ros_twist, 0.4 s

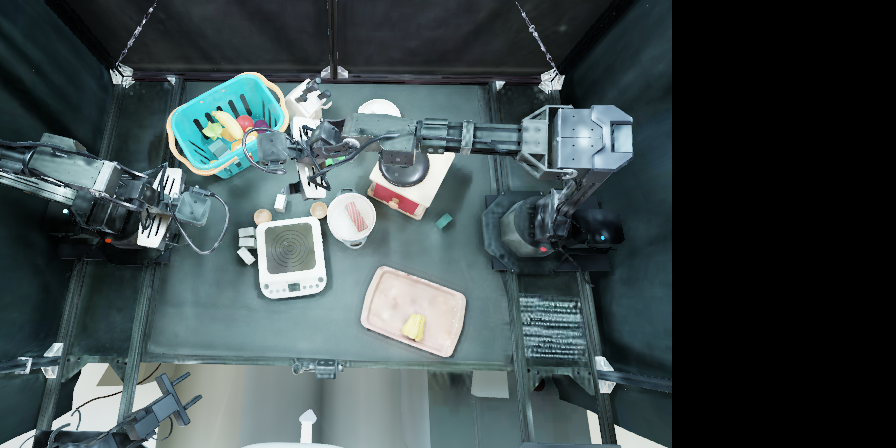R 62 94 193, 1 64 -77, -97 -17 -16, 58. L -32 282 151, -4 -25 -97, 99 -16 0, 63. Camera -234 -28 876, 27 2 -96, 2 -100 -1

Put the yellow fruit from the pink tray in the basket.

right_twist: {linear: {x: -0.087, y: -0.106, z: -0.021}, angular: {x: -0.26, y: -0.11, z: 0.35}}
right_gripper: {position: 0.059}
left_twist: {linear: {x: 0.000, y: 0.000, z: 0.000}, angular: {x: 0.00, y: 0.00, z: 0.00}}
left_gripper: {position: 0.063}
